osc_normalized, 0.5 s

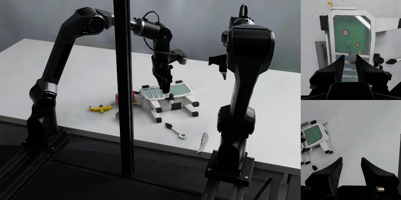R 247 -263 183, 47 6 -88, 13 -99 0, 44. L 312 -20 73, 9 -14 -99, -84 -54 0, 25. Camera -943 -322 740, 84 24 -49, 27 -96 0

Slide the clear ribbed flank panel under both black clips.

[0.000, 0.000, 0.000, 0.000, 0.000, 0.000, 0.14, 0.037, 0.010, 0.002, 0.000, 0.000, 0.000, 0.51]
